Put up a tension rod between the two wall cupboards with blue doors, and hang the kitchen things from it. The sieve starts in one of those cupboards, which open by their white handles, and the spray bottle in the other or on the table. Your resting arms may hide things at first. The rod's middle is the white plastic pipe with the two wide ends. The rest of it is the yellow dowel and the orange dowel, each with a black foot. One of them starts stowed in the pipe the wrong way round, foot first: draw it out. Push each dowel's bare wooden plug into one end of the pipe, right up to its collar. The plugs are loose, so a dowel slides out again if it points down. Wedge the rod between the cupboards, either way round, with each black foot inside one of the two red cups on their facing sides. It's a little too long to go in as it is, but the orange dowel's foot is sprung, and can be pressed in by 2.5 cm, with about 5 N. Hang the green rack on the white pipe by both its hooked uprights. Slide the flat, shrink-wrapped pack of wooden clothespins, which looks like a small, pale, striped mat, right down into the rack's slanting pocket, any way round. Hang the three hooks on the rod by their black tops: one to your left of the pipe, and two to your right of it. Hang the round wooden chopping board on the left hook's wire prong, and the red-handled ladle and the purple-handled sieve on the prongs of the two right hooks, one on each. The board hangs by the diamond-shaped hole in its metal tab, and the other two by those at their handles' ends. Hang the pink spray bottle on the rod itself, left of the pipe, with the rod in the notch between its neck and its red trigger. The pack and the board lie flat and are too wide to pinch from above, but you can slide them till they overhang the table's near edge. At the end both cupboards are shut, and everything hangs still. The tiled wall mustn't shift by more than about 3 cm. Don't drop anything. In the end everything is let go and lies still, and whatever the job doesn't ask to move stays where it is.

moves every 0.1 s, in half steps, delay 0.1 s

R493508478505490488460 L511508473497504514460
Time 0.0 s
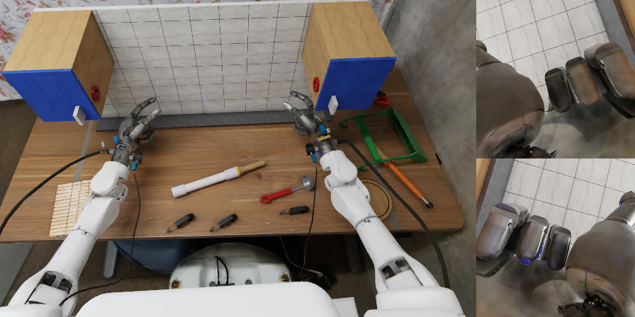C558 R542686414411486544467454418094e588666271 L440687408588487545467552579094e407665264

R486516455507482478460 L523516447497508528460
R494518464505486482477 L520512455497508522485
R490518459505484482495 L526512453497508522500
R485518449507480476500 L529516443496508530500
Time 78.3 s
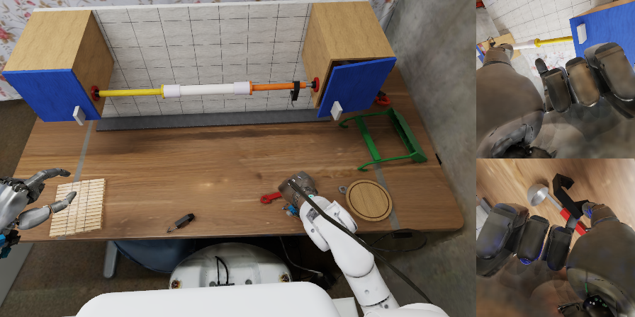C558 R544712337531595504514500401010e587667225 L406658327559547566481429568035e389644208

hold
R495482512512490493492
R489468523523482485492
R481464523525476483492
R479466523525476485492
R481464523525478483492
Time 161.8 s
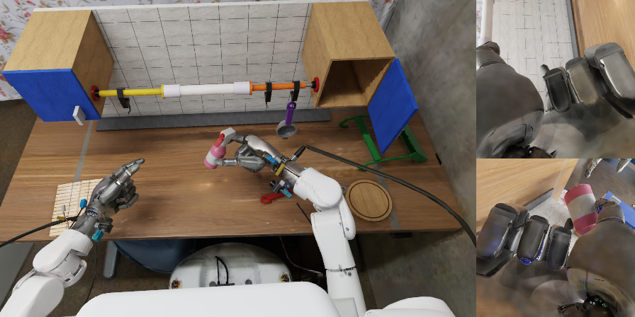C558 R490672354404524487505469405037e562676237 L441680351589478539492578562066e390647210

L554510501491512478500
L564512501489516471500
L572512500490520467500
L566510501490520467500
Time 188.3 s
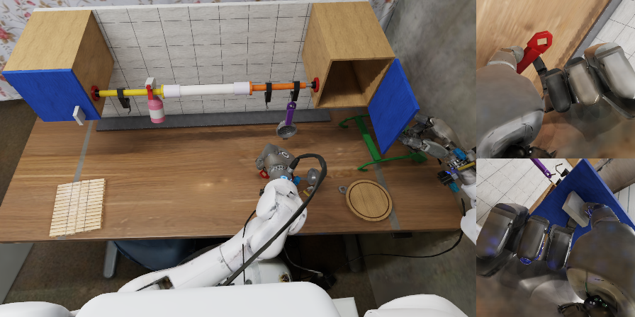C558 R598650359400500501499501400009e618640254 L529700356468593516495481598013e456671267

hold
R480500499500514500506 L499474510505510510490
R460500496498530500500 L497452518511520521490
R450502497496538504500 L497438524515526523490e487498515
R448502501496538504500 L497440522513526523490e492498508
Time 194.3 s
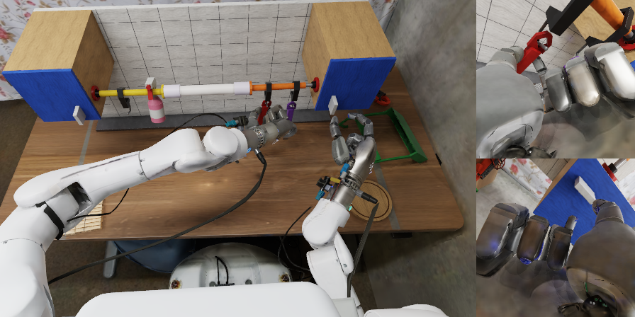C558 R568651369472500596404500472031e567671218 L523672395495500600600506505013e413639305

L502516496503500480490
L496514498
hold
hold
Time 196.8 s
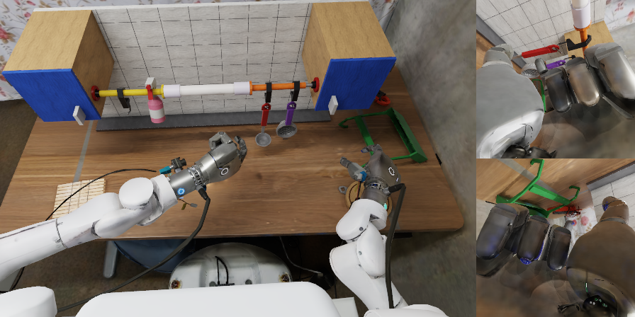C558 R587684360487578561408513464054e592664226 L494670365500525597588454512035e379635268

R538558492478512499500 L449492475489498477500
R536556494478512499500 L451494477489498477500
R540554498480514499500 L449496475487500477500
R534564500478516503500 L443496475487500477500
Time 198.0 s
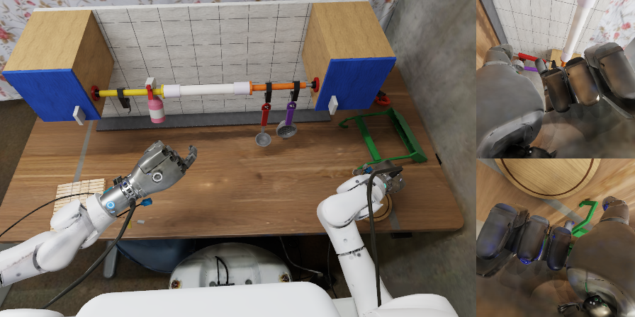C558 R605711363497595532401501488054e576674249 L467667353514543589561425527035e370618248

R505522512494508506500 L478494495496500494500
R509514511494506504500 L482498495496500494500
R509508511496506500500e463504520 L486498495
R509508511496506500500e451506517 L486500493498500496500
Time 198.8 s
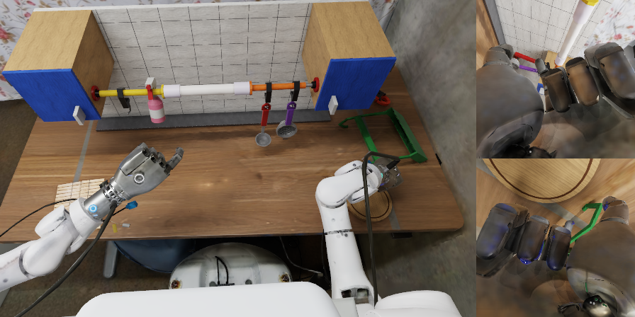C558 R607717367496596526400498495054e565676257 L461666351517545588554421530035e370616243

hold
R504500500
hold
hold
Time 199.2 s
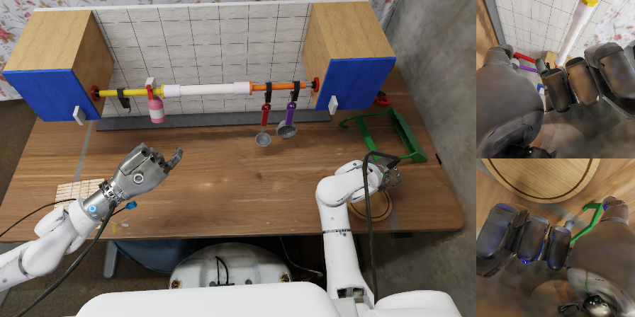C558 R607717367496596526400497496054e561676257 L461666351518545587554421530035e370616243

hold
R498526496
R496554494
R497558484e455504484
R501544480e453502484
R502524464
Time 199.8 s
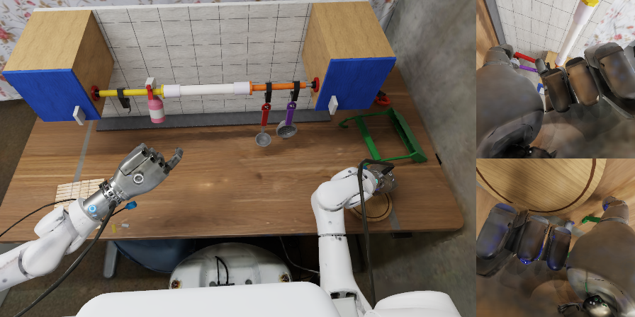C558 R606725366496596527400497495054e557676254 L461666351518545587554422530035e370616243

R505510450
R505502442
R503504438e483500443
R501504434e481496439
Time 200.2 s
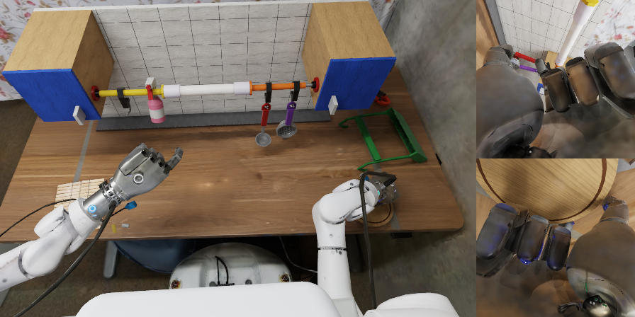C558 R607726356496596527400498495054e554677245 L461666351518545587554422530035e370616243

R502504430
R505504444
R504504458
R501486482
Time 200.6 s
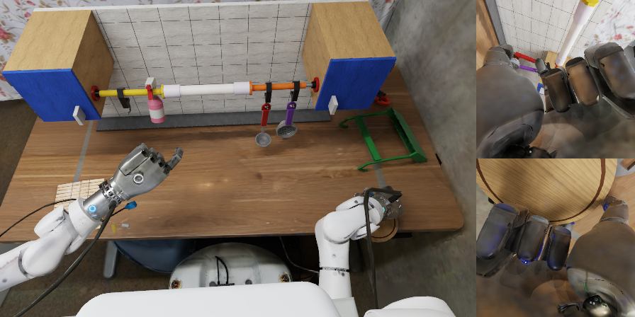C558 R607727347496596527400497495054e552676237 L461666351518545587554422530035e370616243

R500468498
R500440502
R498420498
R500446498
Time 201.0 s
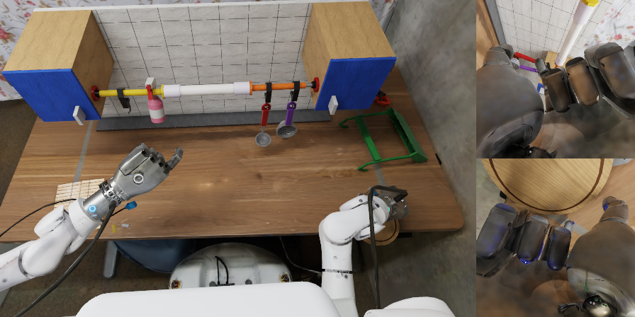C558 R608719345496597525400497496054e553676236 L461666351518545587554422530035e370616243

R498482502e492500502
Re490500501
hold
hold
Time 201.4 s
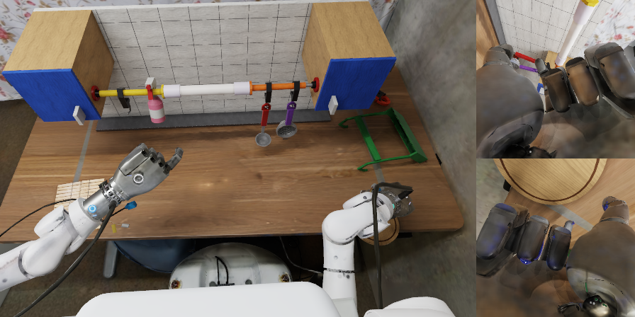C558 R607715345496596526400497495054e554676236 L461666351518545587554422530035e370616243

hold
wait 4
R521494479500500508482
R542490458499500518482
R563482445499502520494
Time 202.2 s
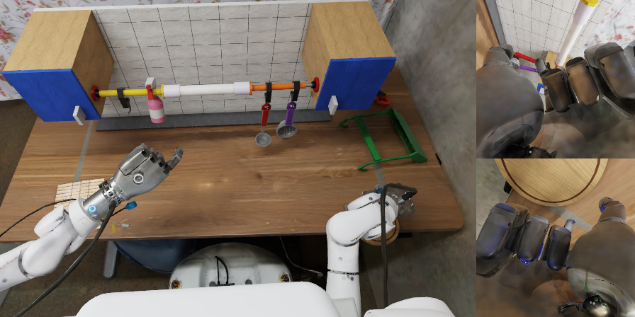C558 R610714341488596526401489495038e556676234 L461666351518545587554422530035e370616243

R548486462499504510500
R548486462499504510500
R542490456499500520500
R565482443499502520500
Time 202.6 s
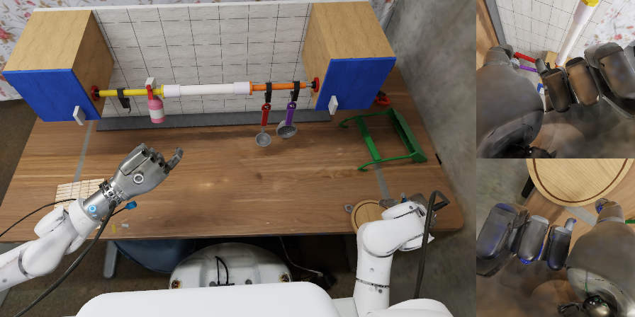C558 R618712334476594526403477495038e563674229 L461666351518545587554422530035e370616243

R550486461499502510500
R548488458499504514500
R543494452499502528500
R557490451499504522500
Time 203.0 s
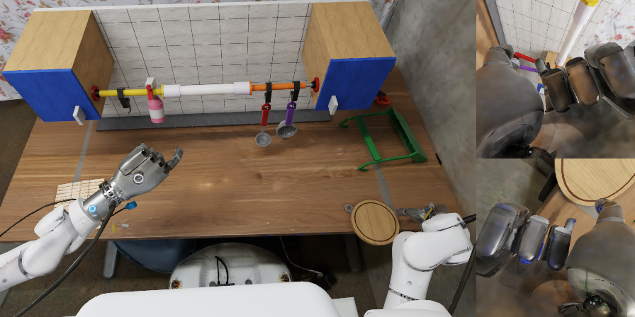C558 R624711327464590526407464496038e570673226 L461666351518545587554422530035e370616243

R555494451499504524500e567474473
R545500450498502534500e580466470
R555502441494504534500
R549504446496506534500
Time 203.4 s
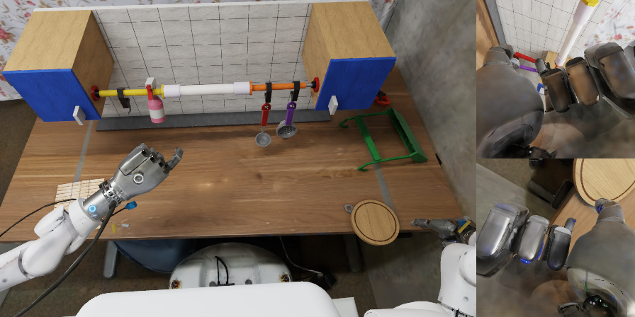C558 R631710318445580526417444496038e582668222 L461666351518545587554422530035e370616243

R534508458498504538500
R528512459498504538500e571452478
R524516461496504536500
R518522465494504536500
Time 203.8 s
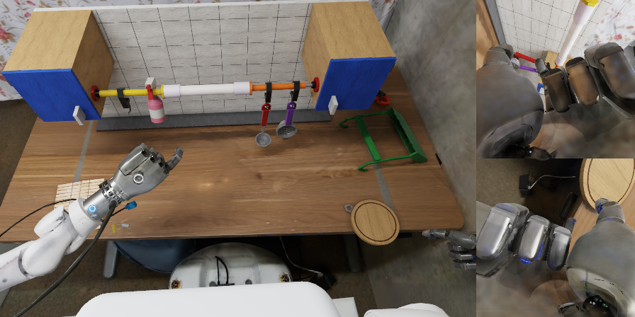C558 R637711310424559527438422498038e596660220 L461666351518545587554422530035e370616243

R503524476496502538500e552460503
R497526480496502538500
R487534485496502538500
R472536497496502540500
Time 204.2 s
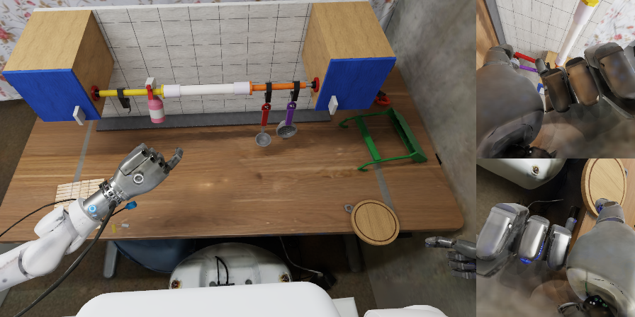C558 R636715308412540527459409498038e603654221 L461666351518545587554422530035e370616243

R460540508496502538500
R455538512498502532500
R459532512499500526500
R467524512499500520500e517490523
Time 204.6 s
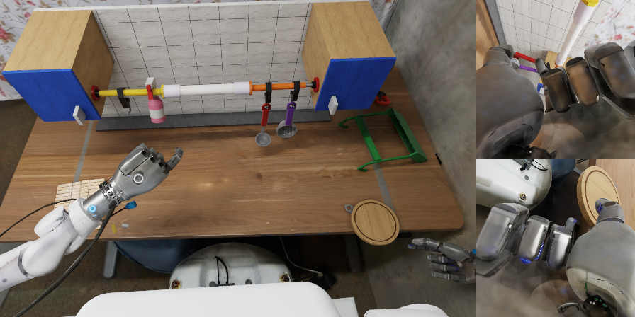C558 R627722309405515529484401500038e608652227 L461666351518545587554422530035e370616243

R473520511499500516500e517488519
R480522503495498512500
R482520501495500510500
R484510507500500508500
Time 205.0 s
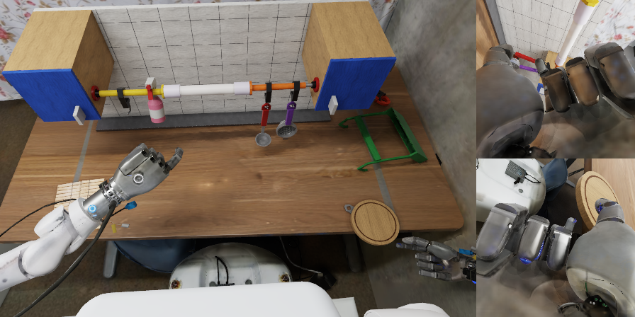C558 R623725311404507529493400501038e610651231 L461666351518545587554422530035e370616243

R486506507502500508500e514486507
R486508507502500508500e516482507
R490518493496498504500
R486516495496500506500
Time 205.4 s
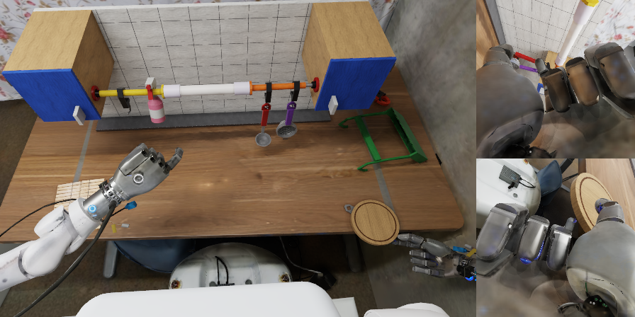C558 R621726313404502529497400500038e612650233 L461666351518545587554422530035e370616243

R490506501
R494500504e512486505
Re512486501
R503506490
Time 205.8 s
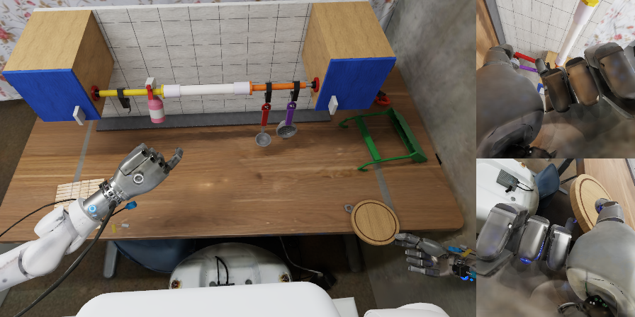C558 R619727314404500529500400500038e612649234 L461666351518545587554422530035e370616243

R500506494
hold
hold
hold
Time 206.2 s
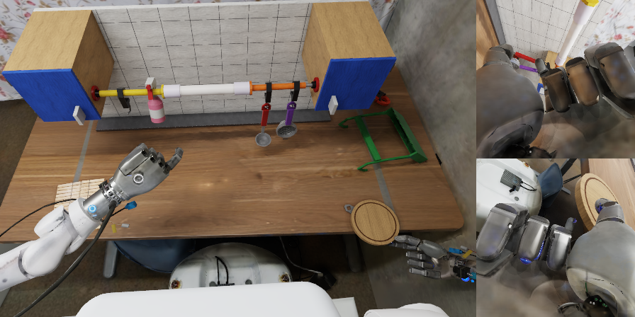C558 R619728313404501529499400501038e613648233 L461666351518545587554422530035e370616243

hold
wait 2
R476498507502502500500
R451498516500506500500
R445498513
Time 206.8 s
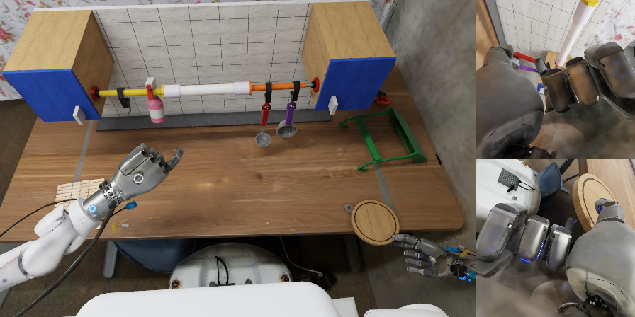C558 R616728315405501530499400501038e612649232 L461666351518545587554422530035e370616243

R453496510500504500500e494498468
R470498508e501492478
R478504497
R490502497
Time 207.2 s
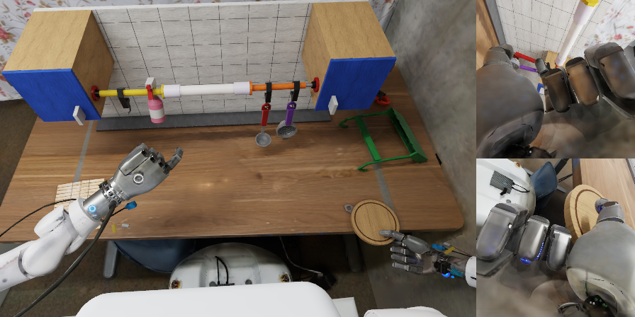C558 R608727317406501533500400501038e610649226 L461666351518545587554422530035e370616243

R496500498
R498502498500500500462
R498502498500500500462
R500502498500500500493
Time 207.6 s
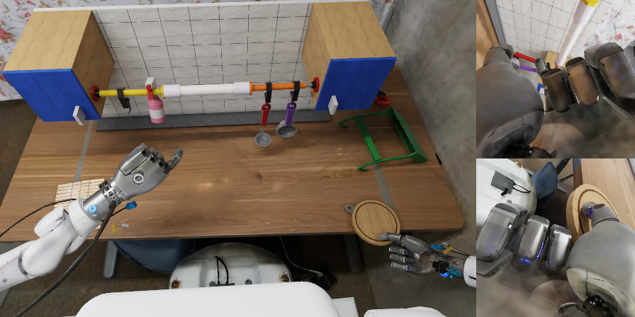C558 R608727317406501533500400501009e610649226 L461666351518545587554422530035e370616243

R500500498500500500494
R498500498500500500494
R498500498500500500494
R500480500
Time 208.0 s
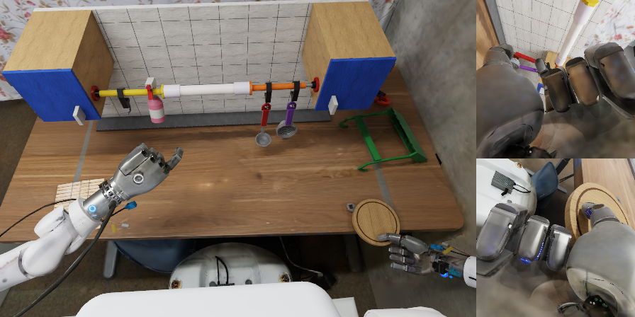C558 R607727317405501533500400501008e610649225 L461666351518545587554422530035e370616243

R502460500
R502436502
R502426502
R504452502e515472485
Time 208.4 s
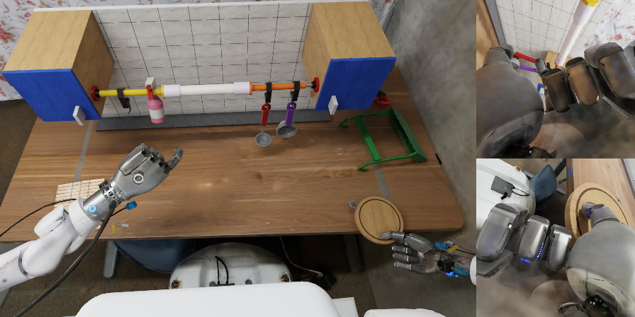C558 R607719316406500533500400501008e611647223 L461666351518545587554422530035e370616243

R504482502e512482497
hold
hold
hold
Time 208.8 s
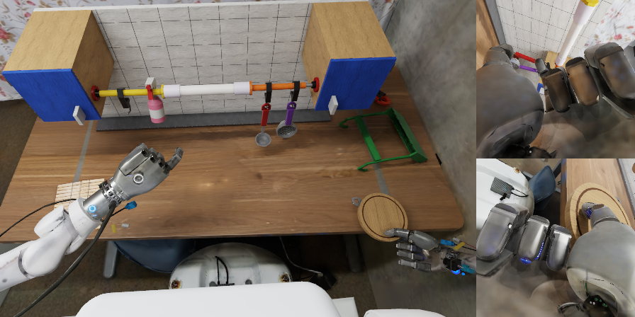C558 R607715316406501533500400501008e612644221 L461666351518545587554422530035e370616243

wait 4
R474490509504498500494 L502500494494498492500
R445480517508496500494 L505500488489496483500
R429472520510494501494 L509498482487496479500e506532462
R455480514506496500494 L507496488493498486500e508540456
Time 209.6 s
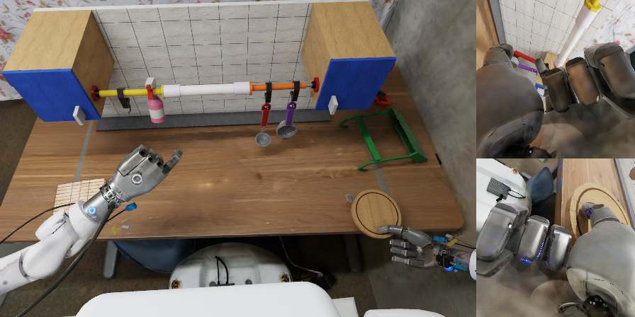C558 R601713319405500531499400497008e611645219 L461667350520549585548420535035e370617241

R455480514506498500494 L503496490493496486500
R445480517506498498494 L502496492491494482500
R429470520510496501494 L509500482487496479500e514538457
R453480516508496500494 L509500486491498486500e516540455
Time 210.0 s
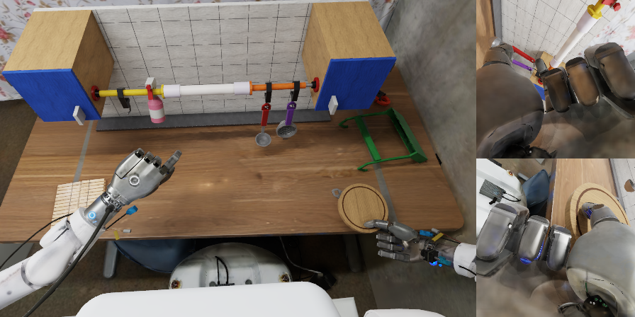C558 R589708322404499529498400492008e607648216 L463667347524553581535417543035e372624234

R453480514506496502494 L502496492493496486500
R443478519508498500494 L504494492491496482500
R427470522510496503494 L509498484487496479500
R451480514506498502494e494504496 L507500488491498488500e516526469
